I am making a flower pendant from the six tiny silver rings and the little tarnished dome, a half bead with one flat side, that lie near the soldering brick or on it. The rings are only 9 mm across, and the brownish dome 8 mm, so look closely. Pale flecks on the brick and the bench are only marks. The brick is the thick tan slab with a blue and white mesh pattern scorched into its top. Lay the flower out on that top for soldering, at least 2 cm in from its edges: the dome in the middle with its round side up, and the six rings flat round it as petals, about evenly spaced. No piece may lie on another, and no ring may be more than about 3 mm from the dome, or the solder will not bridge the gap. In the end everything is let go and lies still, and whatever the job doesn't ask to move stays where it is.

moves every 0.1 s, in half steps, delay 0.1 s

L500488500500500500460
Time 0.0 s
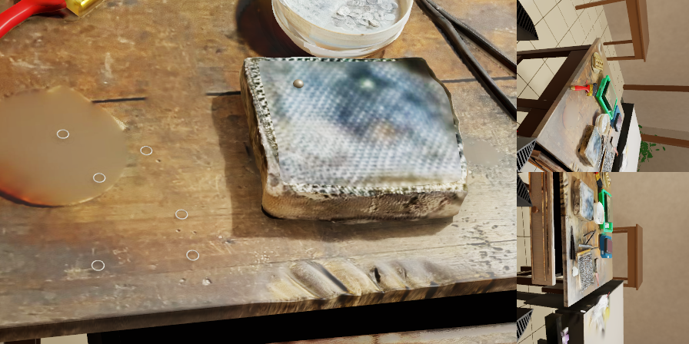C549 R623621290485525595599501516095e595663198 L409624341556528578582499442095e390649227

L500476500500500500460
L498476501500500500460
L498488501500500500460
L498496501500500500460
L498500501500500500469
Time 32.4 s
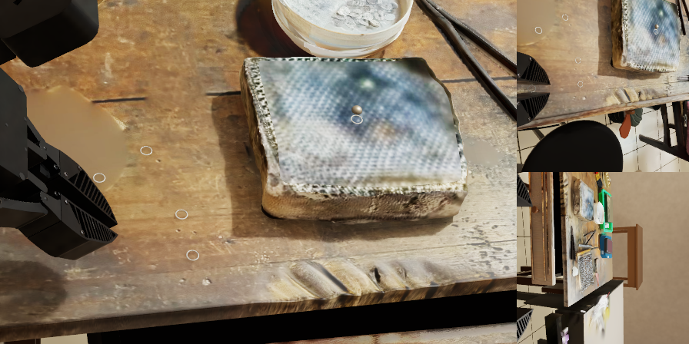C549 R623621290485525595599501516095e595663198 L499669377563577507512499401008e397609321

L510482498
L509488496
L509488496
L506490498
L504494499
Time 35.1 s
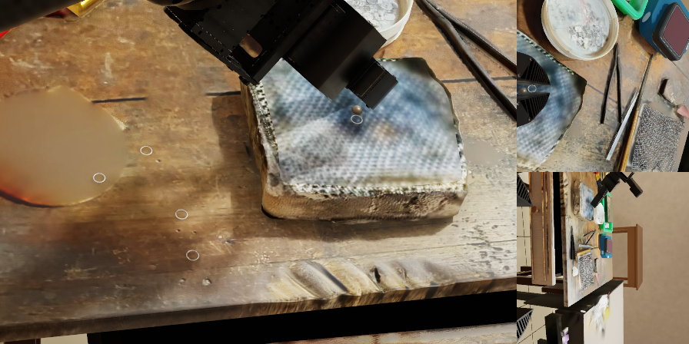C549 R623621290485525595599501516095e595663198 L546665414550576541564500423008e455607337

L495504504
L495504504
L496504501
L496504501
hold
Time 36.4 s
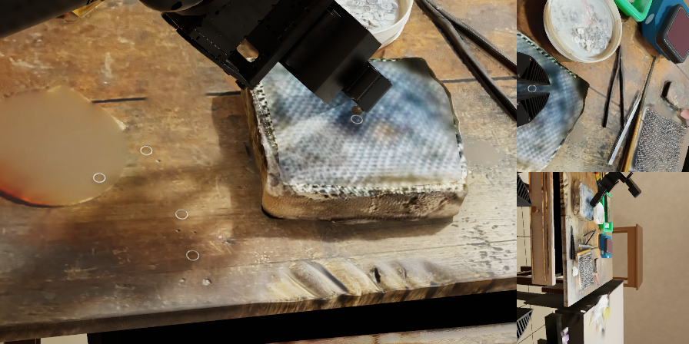C549 R623621290485525595599501516095e595663198 L546666414549577542565500424008e455608338

hold
hold
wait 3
L500500500500500500511
L500500500500500500511
L500500500500500500509
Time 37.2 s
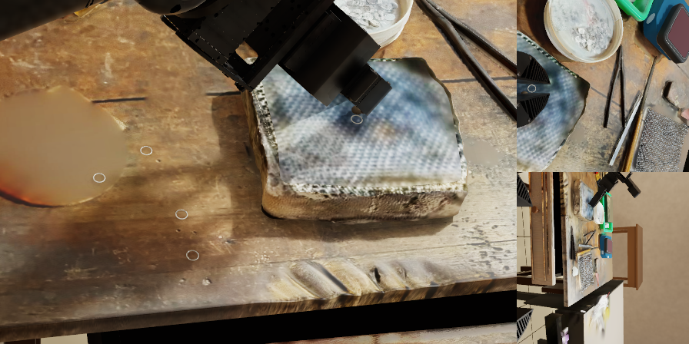C549 R623621290485525595599501516095e595663198 L546667414549577542565500424012e455608338

hold
hold
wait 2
L500496500
L500492500
L500482500
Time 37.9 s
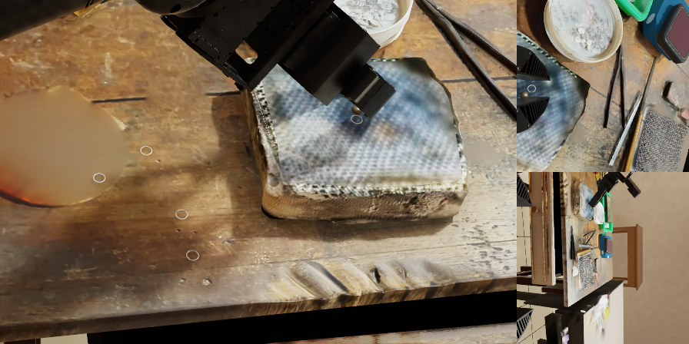C549 R623621290485525595599501516095e595663198 L545667415549577542565500424019e455608338

L502472499
L504470499
L504482499
L502494499
hold
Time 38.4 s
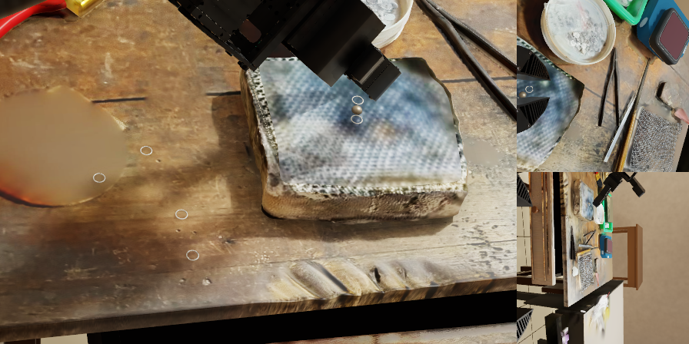C549 R623621290485525595599501516095e595663198 L545662415549577542565500424019e454606337

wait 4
L491498504500502500500e488500503
L461500511504508499500e457500505
L421506519507516497500e412502506
L386518512508522499500e379506499
L367530485505530502500e361508487
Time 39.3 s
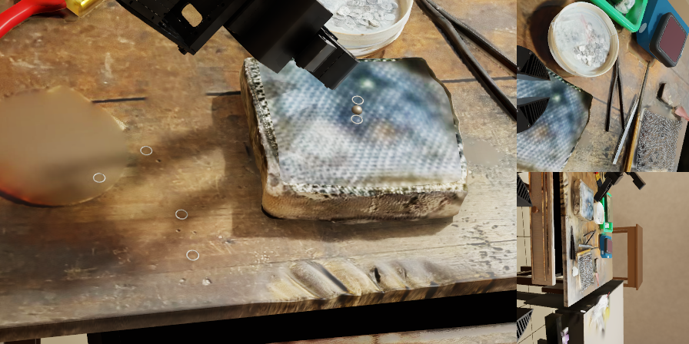C549 R623621290485525595599501516095e595663198 L535662417554574539558501418019e443606337

L362540452501536504500e353508473
L366546425498536505500e360508457
L383546409493534505500e379510452
L411538413493530503500e407508456
L447526439496518501500e444506469
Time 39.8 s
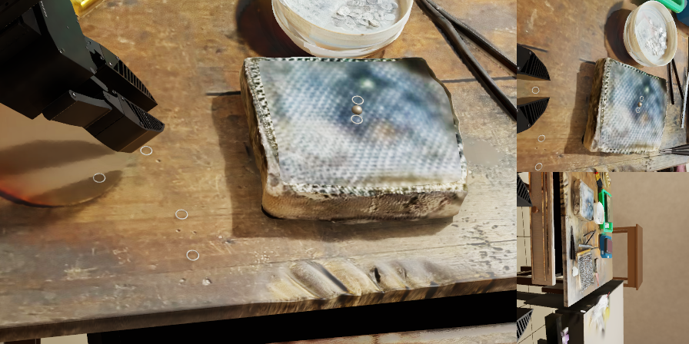C549 R623621290485525595599501516095e595663198 L503672402562576520530501405019e411608330

L480512471498506501500e477502486
L498504490
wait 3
L501504497
L502508499
L502510499
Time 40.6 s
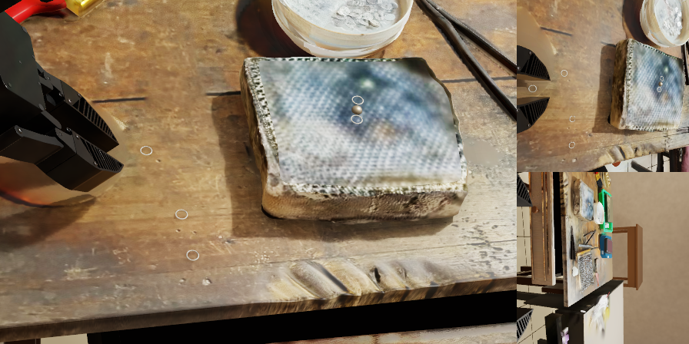C549 R623621290485525595599501516095e595663198 L499674396562576516525500403019e405608327

L502508499
L501506502
L501508502
L499510503
L496510501
